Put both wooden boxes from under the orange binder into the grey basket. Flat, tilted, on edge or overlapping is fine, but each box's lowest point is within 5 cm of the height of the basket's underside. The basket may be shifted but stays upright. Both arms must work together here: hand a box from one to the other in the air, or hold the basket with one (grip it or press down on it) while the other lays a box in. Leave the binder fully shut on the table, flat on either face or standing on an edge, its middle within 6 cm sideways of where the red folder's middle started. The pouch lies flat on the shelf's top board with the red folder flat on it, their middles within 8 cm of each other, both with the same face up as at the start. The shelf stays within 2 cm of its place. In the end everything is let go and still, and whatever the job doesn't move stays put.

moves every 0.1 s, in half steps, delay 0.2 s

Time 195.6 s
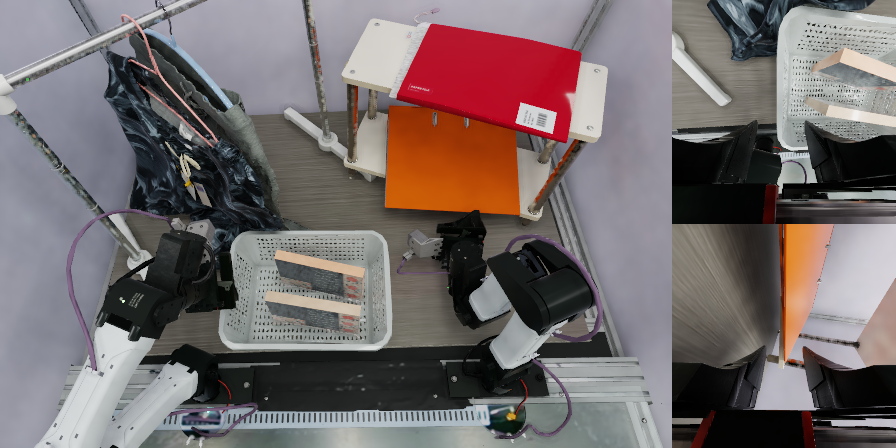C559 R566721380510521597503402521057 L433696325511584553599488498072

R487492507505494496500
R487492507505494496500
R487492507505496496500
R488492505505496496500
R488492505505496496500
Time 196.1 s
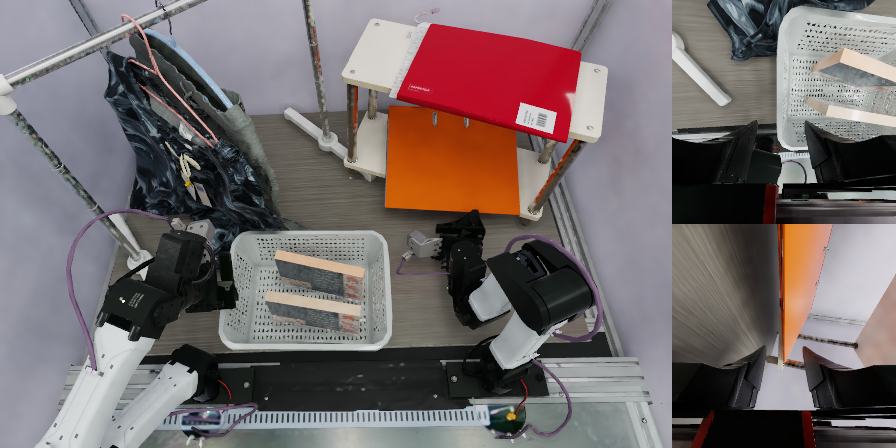C559 R566720380509520597503402520057 L433696325511584553599488498072

R488492505505496496500
R490492506505496496500
R490492506505496496500
R490494506505496496500
R490494506505496496500
R490494506504496497500
R490496506502496496500
R490496506502496496500
R490496506502496496500
R490496506502496496500
R490496506502496496500
R490496506502496496500
R491496504
R491496504
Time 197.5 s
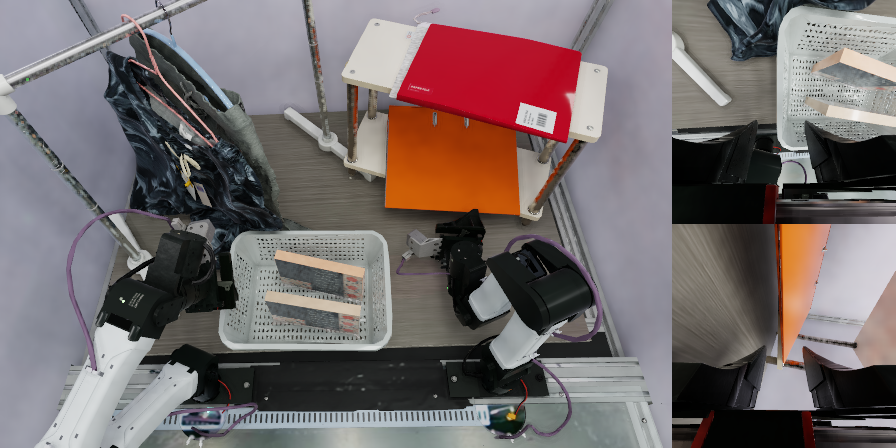C559 R566720380509520598503402520057 L433696325511584553599488498072

R493496505
R495496504
R495496504
R495496504
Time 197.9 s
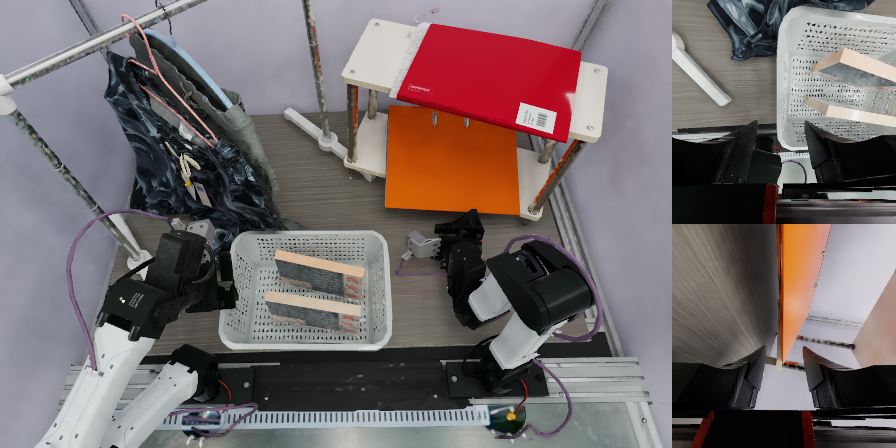C559 R565720380508520598501402520057 L433696325511584553599488498072

R495496504
R495496504
R495496504
R495496504
R498498504
R498496504
R498496504
R500496504
R500496504
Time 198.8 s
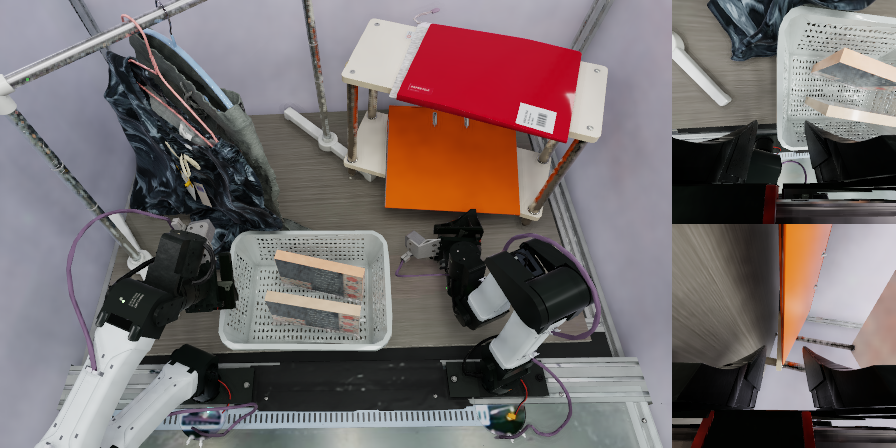C559 R565720380508520598501402520057 L433696325511584553599488498072

R496496532507502499500
R494496553509502500500
R494494558511502501500
R494480561514502503495
R499472552514502503495
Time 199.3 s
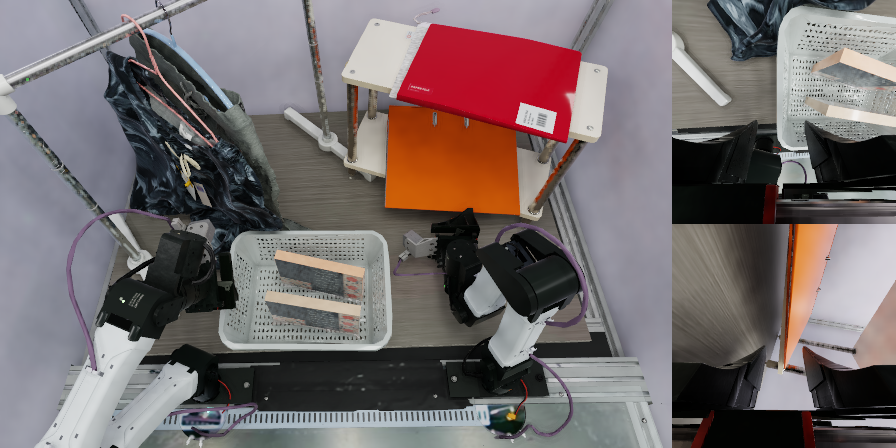C559 R563723383507521598499402521057 L433696325511584553599488498072

R499476552512502502500
R500482546511502501500
R502486538507502499500
R503488531506502501500
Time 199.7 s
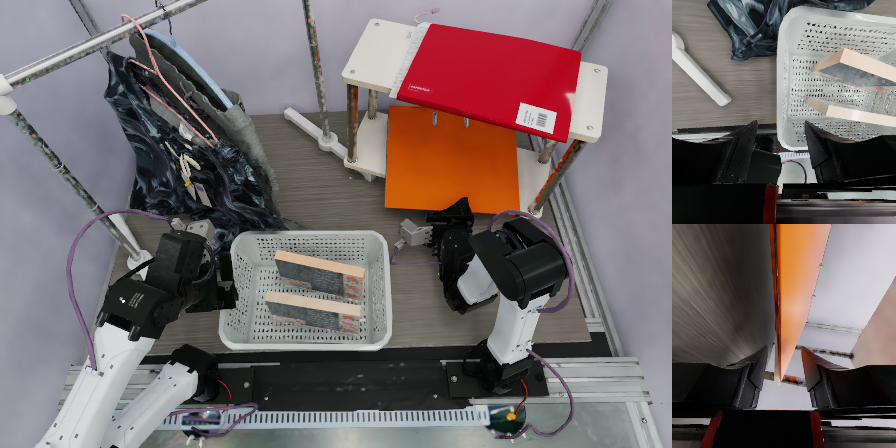C559 R561721391507516599500401516053 L433696325511584553599488498072

R502484530506504501500
R502486530
R503490529
R507494524
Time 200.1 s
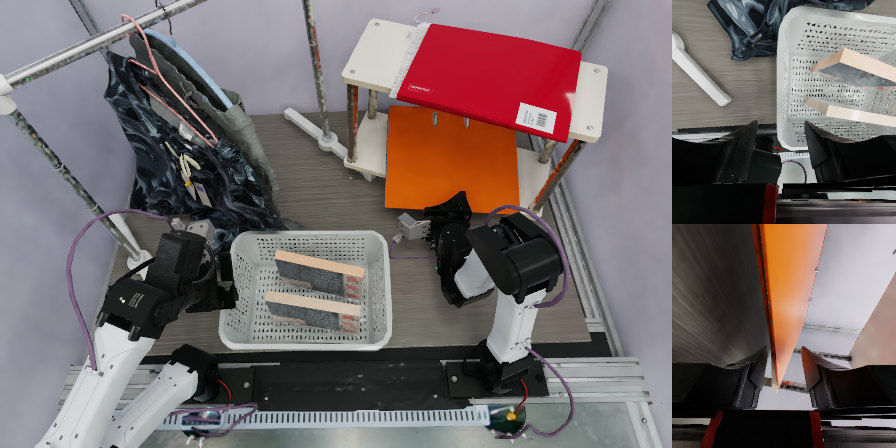C559 R561720394506514599500401514053 L433696325511584553599488498072

R508502518498504499460
R508506514496504498460
R509502512498504499460
R509488512502504501482
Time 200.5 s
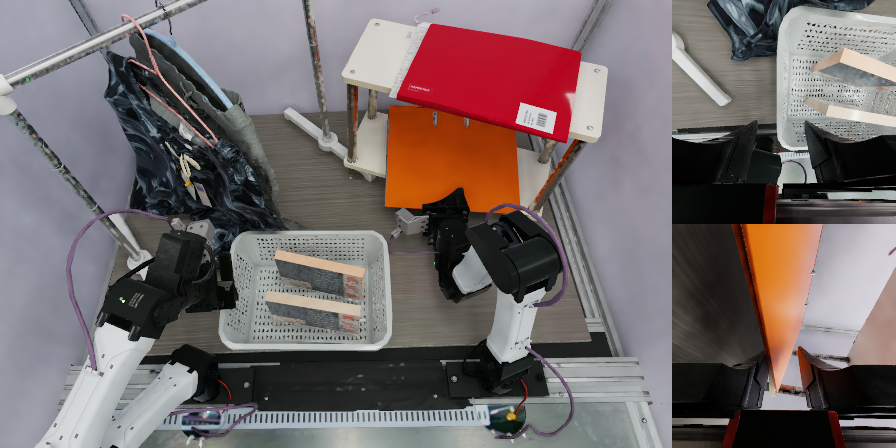C559 R560719396506514599500401514030 L433696325511584553599488498072

R509490512502504501482
R510496510500504500483
R510496510
R510496510
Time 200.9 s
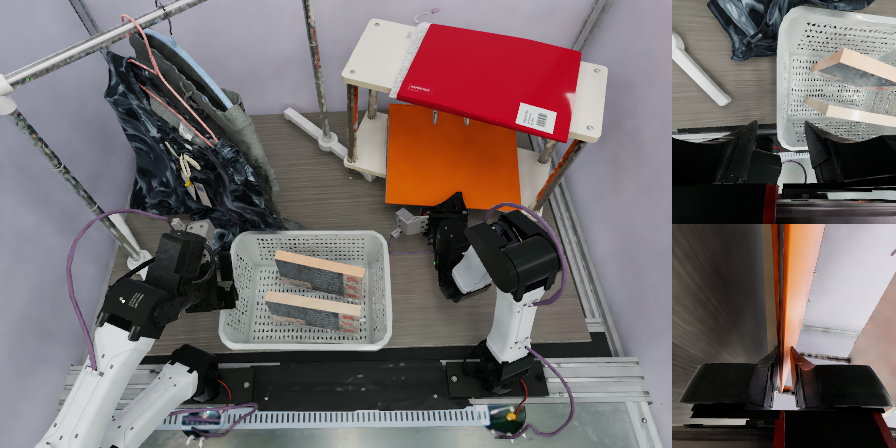C559 R560719396506513599501401513017 L433696325511584553599488498072

R510498510
R509498509
R509498509
R510498510
R510498510
R510498510
R509498509
R509498509
R509498509
R510498510
R510498510
R510500507
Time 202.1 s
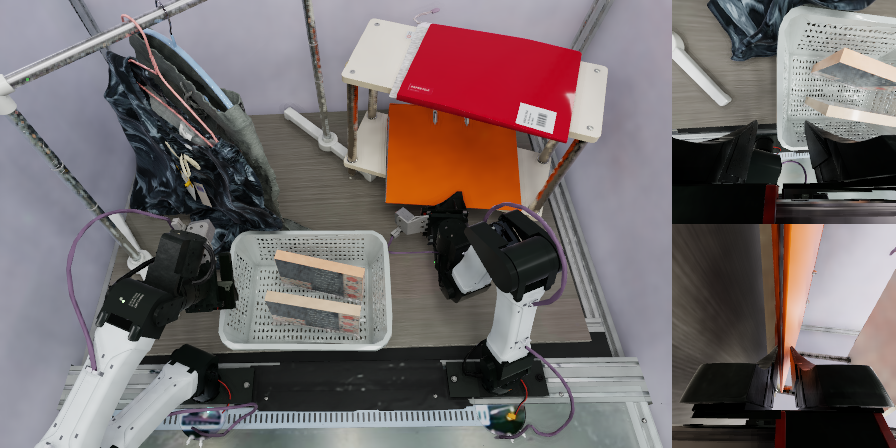C559 R560719396506512599501401512016 L433696325511584553599488498072

R509504505
R509504505
R509504505
R509504505
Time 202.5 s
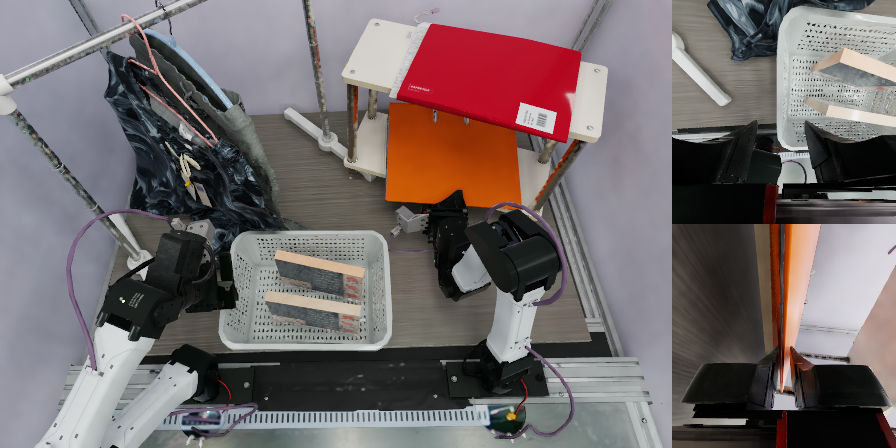C559 R560718397507512599501401512015 L433696325511584553599488498072

R509504505
R509504505
R510506503
R508506502
R505506498
R504506497
R504506497
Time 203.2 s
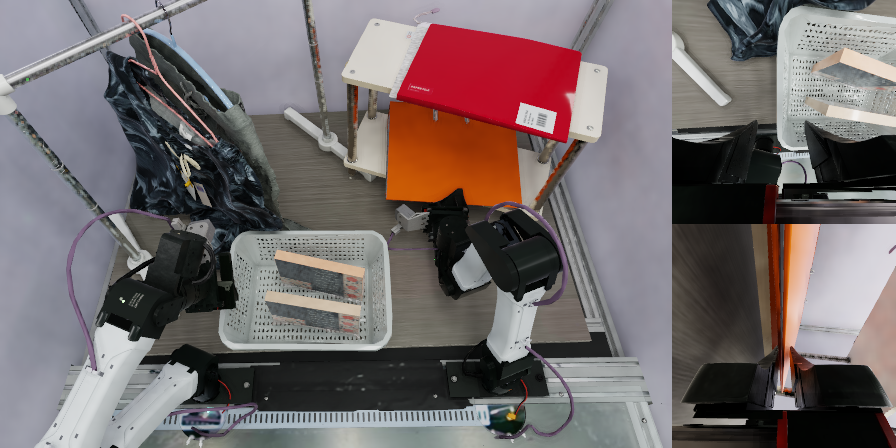C559 R560718398507512599502401512015 L433696325511584553599488498072

R505506498
R504506497
R504506497
R504506497
R504506497
R503460495503502499490
R504412493511502501490
R504368488519502503490
R502336488527502505490
R498324499531504506490
R498352508533504506490
